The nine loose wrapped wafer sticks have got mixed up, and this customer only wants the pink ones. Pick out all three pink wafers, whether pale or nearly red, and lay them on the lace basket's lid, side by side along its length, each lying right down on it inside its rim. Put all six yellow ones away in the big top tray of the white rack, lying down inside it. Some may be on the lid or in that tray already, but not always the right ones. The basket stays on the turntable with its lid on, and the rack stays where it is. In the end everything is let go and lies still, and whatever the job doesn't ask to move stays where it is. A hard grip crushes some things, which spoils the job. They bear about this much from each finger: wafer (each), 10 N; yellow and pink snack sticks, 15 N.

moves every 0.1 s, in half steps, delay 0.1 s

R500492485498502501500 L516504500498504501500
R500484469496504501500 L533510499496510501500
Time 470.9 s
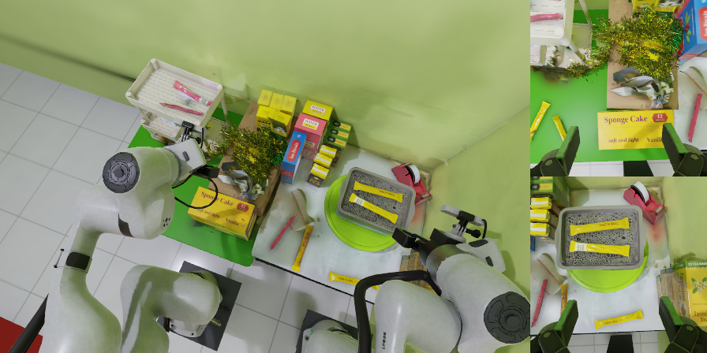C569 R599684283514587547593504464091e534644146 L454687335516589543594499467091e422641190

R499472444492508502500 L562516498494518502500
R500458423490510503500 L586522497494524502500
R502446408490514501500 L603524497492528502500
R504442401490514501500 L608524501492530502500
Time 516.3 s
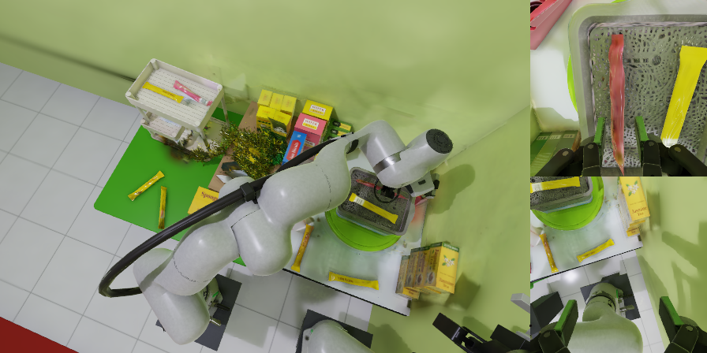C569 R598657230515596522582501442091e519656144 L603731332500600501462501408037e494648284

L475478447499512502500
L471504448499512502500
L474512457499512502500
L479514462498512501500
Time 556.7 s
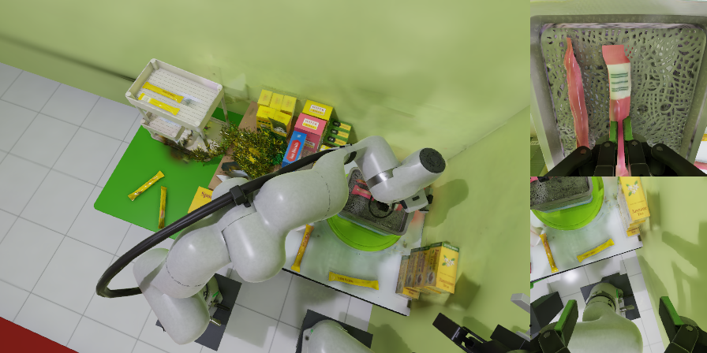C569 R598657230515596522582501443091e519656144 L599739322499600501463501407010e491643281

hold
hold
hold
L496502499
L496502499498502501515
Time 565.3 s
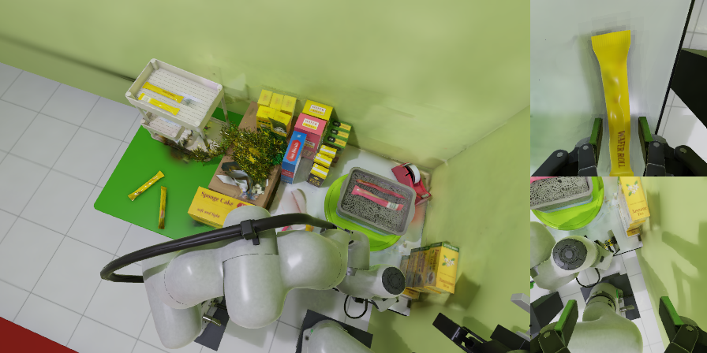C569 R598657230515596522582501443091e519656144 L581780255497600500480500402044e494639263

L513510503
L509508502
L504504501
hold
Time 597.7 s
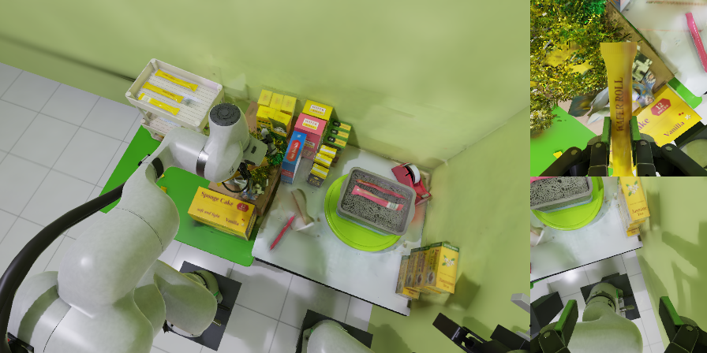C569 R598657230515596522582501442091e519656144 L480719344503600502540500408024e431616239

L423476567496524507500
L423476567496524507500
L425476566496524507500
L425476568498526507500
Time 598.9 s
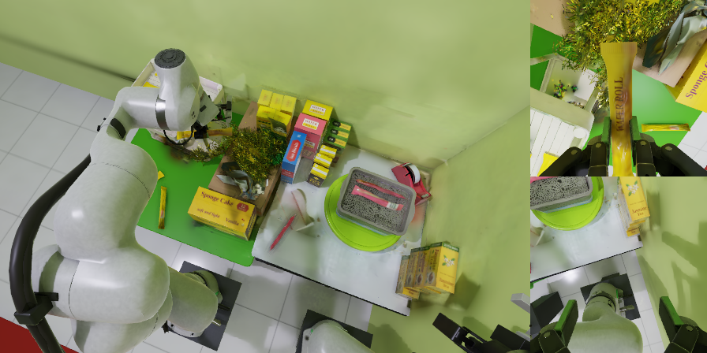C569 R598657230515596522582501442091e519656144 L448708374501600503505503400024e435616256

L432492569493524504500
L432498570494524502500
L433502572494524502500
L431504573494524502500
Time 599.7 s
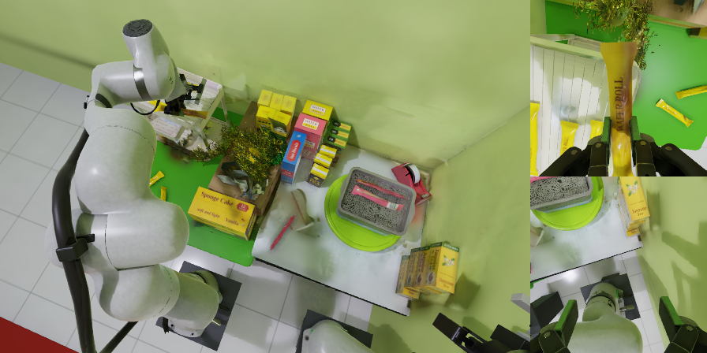C569 R598657230515596522582501442091e519656144 L427706394500600503481503402024e439620274

L431502575494524502500
L429504575494524502500
L429504575494524502500
L429504575494524502500
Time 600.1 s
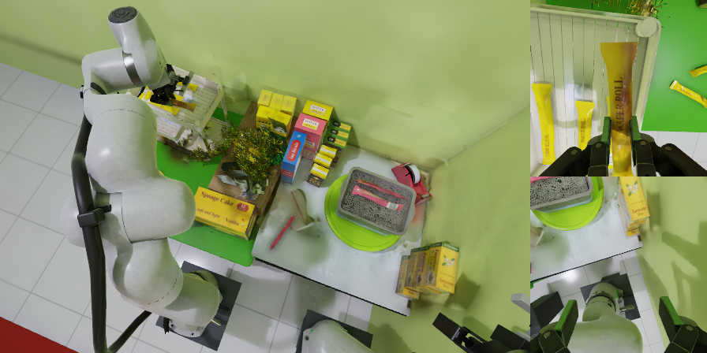C569 R598657230515596522582501442091e519656144 L416706404500600503469503405024e440625285

L431510575494522502500
L436518576494520502500
L457518555494514502500
L472536543494508500500
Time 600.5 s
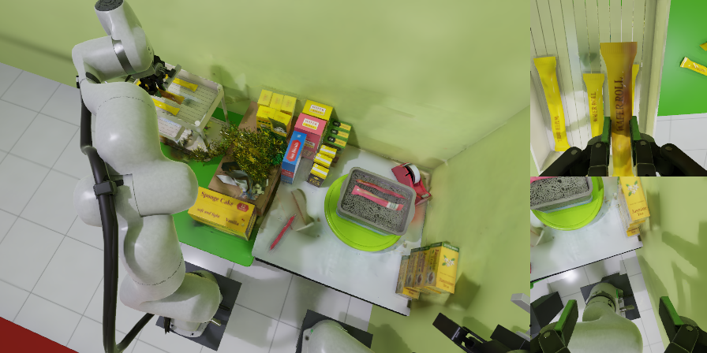C569 R598657230515596522582501442091e519656144 L406707414500600503460502409024e438631296

L483546529496504499500
L489548522
L494546514
L497540511
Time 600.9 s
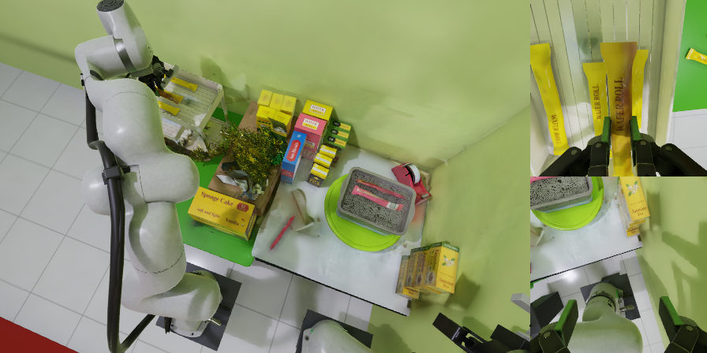C569 R598657230515596522582501443091e519656144 L402713418499600501457500410024e437637303

L499532511
L500528508
L500526506
L501522504
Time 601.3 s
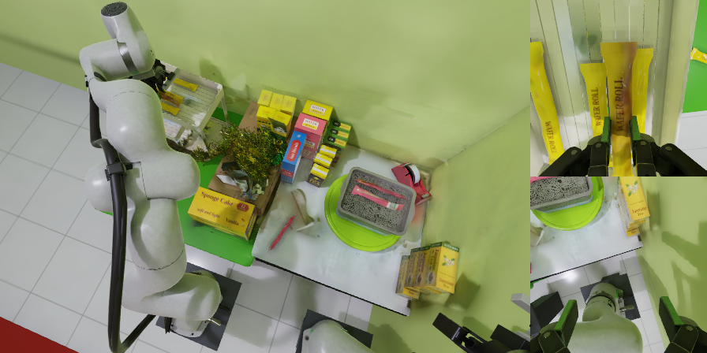C569 R598657230515596522582501443091e519656144 L402717419499600500457499410024e437638304

L501524502
L502526499
L502526499
L504522499
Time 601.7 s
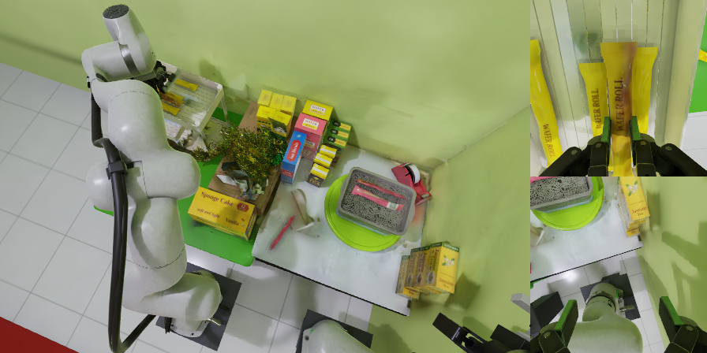C569 R598657230515596522582501443091e519656144 L402719419499600500457499410024e437639305

L504516499
L504512499
L501510498
L501508498
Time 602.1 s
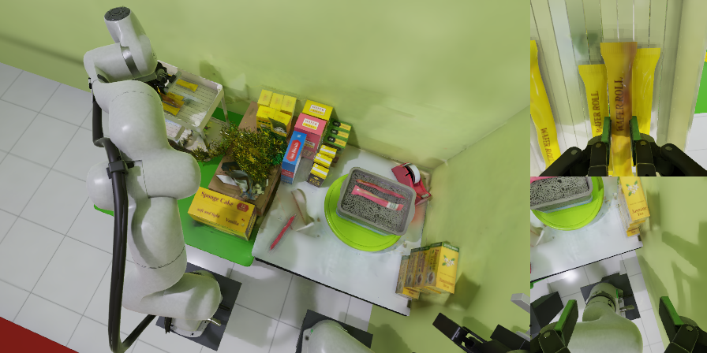C569 R598657230515596522582501443091e519656144 L402721419499600500457500410024e437639305

L501504496
L503498495
L503496495
L503494495
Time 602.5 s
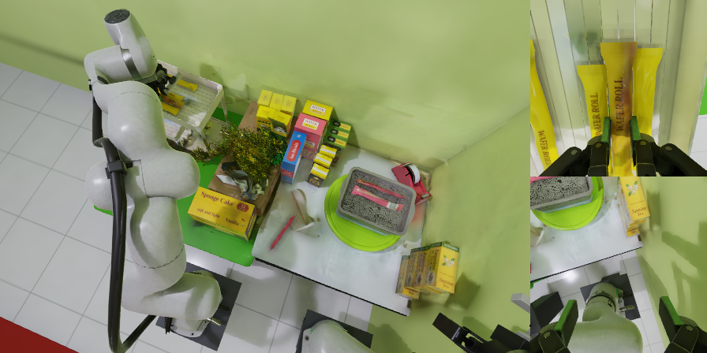C569 R598657230515596522582501443091e519656144 L402722419500600501457500410024e437639305

L503494495
L501496496
hold
hold
hold
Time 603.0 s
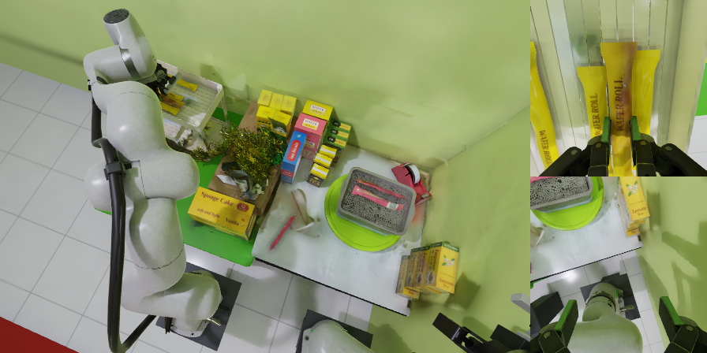C569 R598657230515596522582501443091e519656144 L402722419500600501457501410024e437639305

hold
hold
R492514508 L501500502498500501512
R482526517 L501502502498500501512
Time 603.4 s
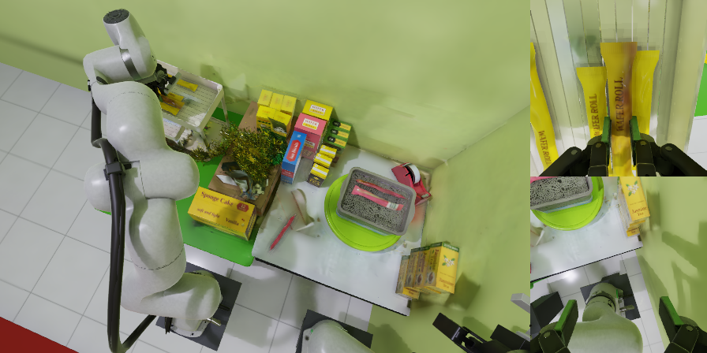C569 R598657230515596522582501443091e519656144 L402722419500600501457501410025e437638305

R469546529499500502500 L501472502498500501510
R455560541 L499444502
R448566545501502502500 L497418488
R448566543 L495402474498498501500
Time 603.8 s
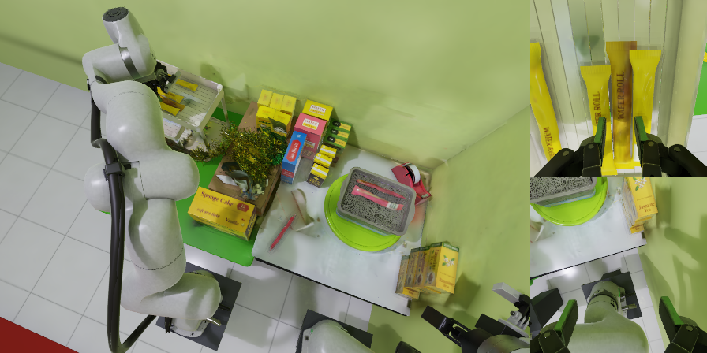C569 R594663234512597519583500444091e519657144 L402719419500600502457502410036e437638304

R456554535 L493410467
R454556537504504499500 L486436442495482504517
R451560540504504501500 L485462421493468504517
R444568546502504501480 L483490401492456502515
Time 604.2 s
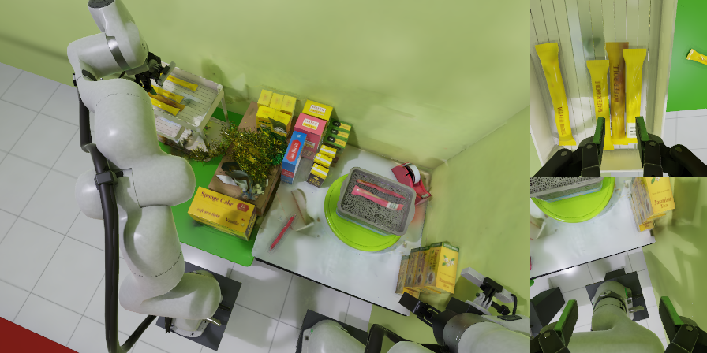C569 R588672239512598517583500444091e517659144 L402707416501600503459504409043e436634299

R441574549502504501480 L486506388492450502505
R441576551502504501484 L489514385495448504500
R441576551502504501494 L492518386497448503500
R440574552 L494522388499448502500
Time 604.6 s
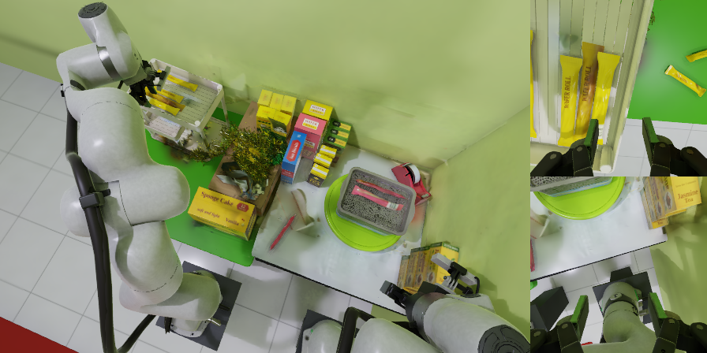C569 R581682245510598514583500444071e515661144 L399707403501600500481501402053e435627290

R439574550504504501500 L493526390499448502500
R439572550504504501500 L491532392501448504500
R439572550502504501500 L490536397501448504500
R439572550 L492544403501448504500
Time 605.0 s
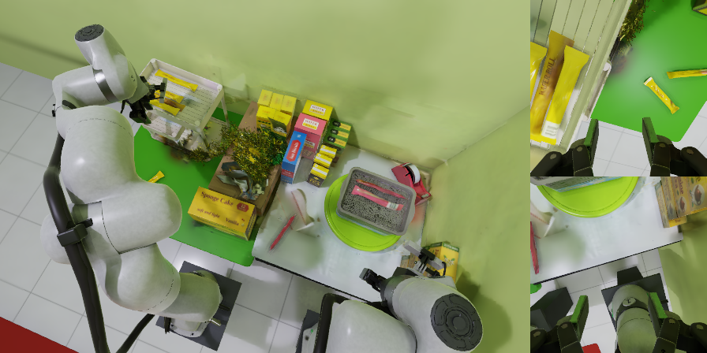C569 R574693252509599513582500443071e515662143 L398711389501600500505500400053e434621278

R439572550502504501500 L493548407501446502500
R441574549 L493554413501446502500
R441574549501504502500 L490558418501446502500
R440574552499504502500 L489560422501448504500
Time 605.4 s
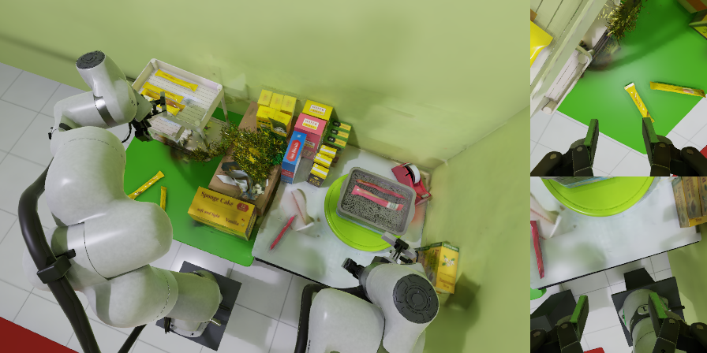C569 R566704259509599513582500443071e516662142 L397719376501600499530499405053e433618268

R440574552497504505500 L488562427501448504500
R438574552497504505500 L487562429501446504500
R438574552497504505500 L485562431501446502500
R436574553495502505500 L481564432501446502500
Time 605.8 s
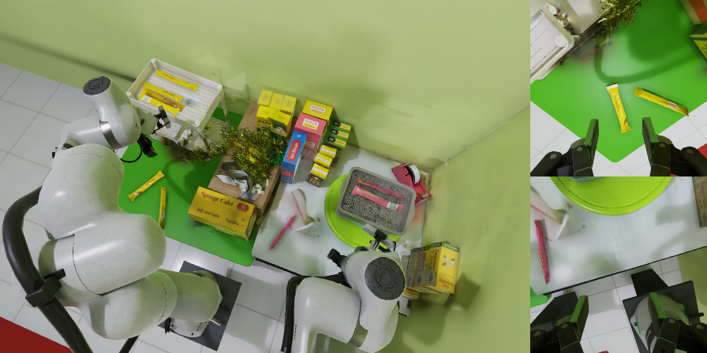C569 R559714266508599512582500443071e519657144 L397730366501600499552499414053e431617262

R435576551495502505500 L480564435503446503500
R433576551495504505500e518418557 L479566437503446503500
R433576551495504505500e515418569 L479566439501446504500
R433576550495504505500 L480566441501446502500
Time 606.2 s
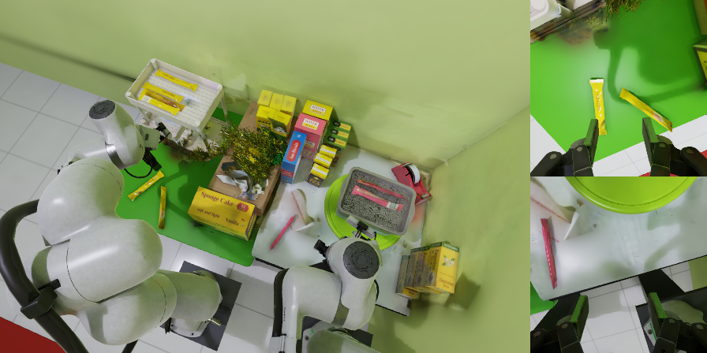C569 R552725273506599510582500443071e521648150 L397741356501600499571499430053e430616260

R435576551495504505500 L478566444501446502500
R433574551495504505500 L476568444501446504500
R430572554493504506500 L477570446501444504500
R429570557493504506500 L475572447501444504500
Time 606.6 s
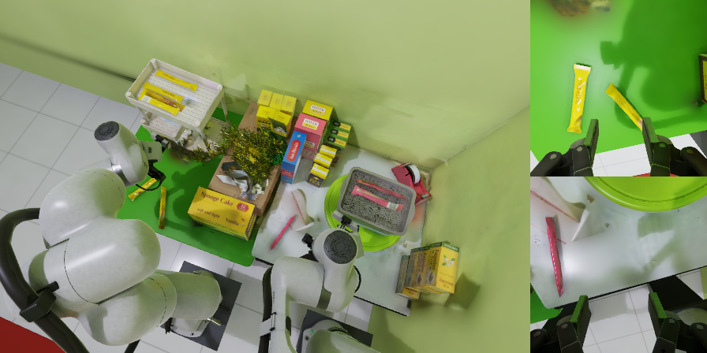C569 R545736278506599508582500443071e522637160 L396752347501600500586499449053e430616260

R427570559494506508500 L474574449499444502500
R428572561494506508500 L472578450499444502500
R428574561494506510500 L472578452499444502500
R425574560494506510500 L472580452499444502500
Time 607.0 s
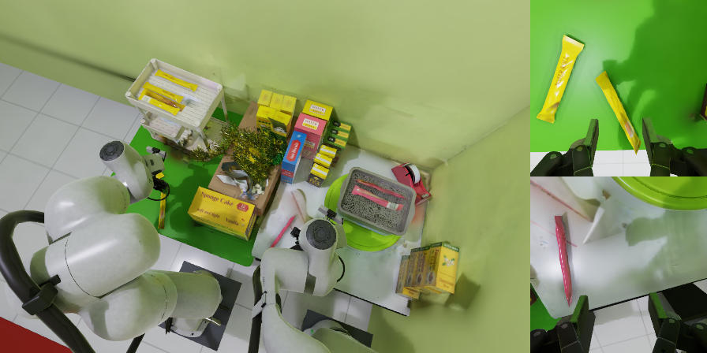C569 R538747285506600506582498443071e524628176 L396762338501600500596499471053e429617262

R425574560495506512500e528452662 L472580452499444502500
R425574560494506510500 L472572460499450502500
R429568557494506510500 L471560469499458502500
R440548547496504509500 L472542483499468504500
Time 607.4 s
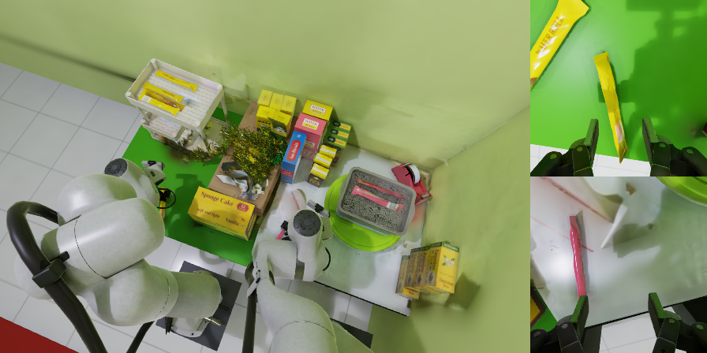C569 R530758292505600504582498443071e526621196 L395773330502600500600498495053e430618269

R443540543496504509500 L477524498499480504500
R450534538498504509500 L479510506499488502500
R455532533500506506500 L480504512501490502500
R458526530500506506500 L481500514501492502500
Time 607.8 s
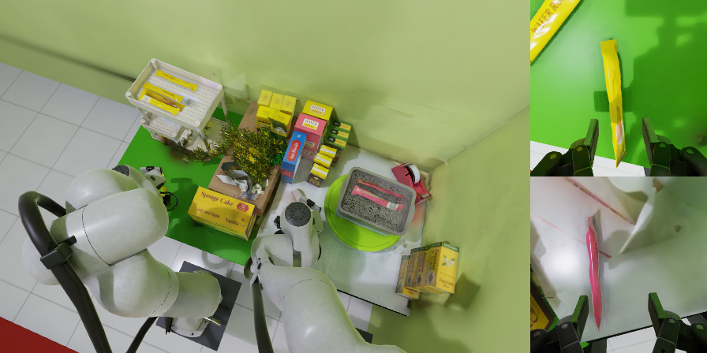C569 R525765297503600502582499443071e532619213 L394777327501600499600499502053e430620273

R467516524500504506500 L481500514501492502500
R475510521 L483500513499494502500
R482510517 L487502512
R483512515 L491502507
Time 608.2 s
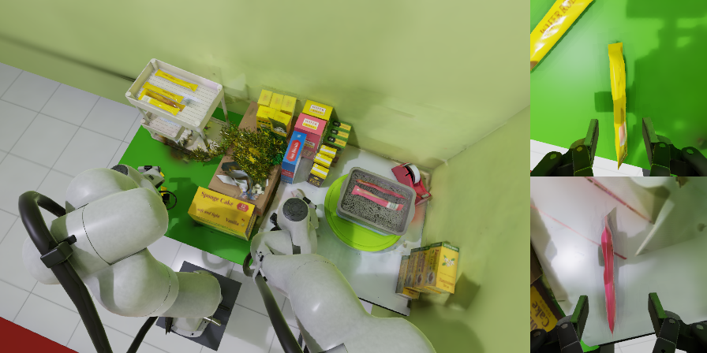C569 R521768299499600501581501442071e535619221 L393777329500600500600500505053e430620274

R485516514 L496502501
R490518515 L499502498
R494520516500502494500
R500516515500502494500 L504498499
